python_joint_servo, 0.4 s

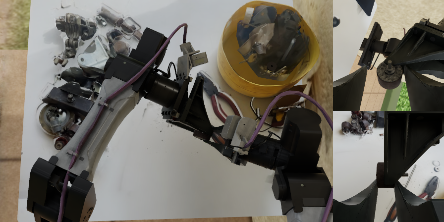R joints -2 62 46 -26 -62 -44, 266 -101 199, 38 87 -31, 92 -37 8, 24. L joints -26 120 102 -60 68 -8, 286 -88 190, -34 -87 -36, -21 -31 93, 57. Camera 148 -6 953, 22 -1 -97, -3 -100 0
right.servo_j([-0.040, 1.090, 0.798, -0.448, -1.081, -0.762])
right.gripper.move(0.024)
left.servo_j([-0.455, 2.090, 1.788, -1.056, 1.188, -0.144])
left.gripper.move(0.057)

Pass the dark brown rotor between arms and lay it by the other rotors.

right.gripper.move(0.000)
left.servo_j([-0.453, 2.040, 1.749, -1.044, 1.169, -0.164])
left.gripper.move(0.056)
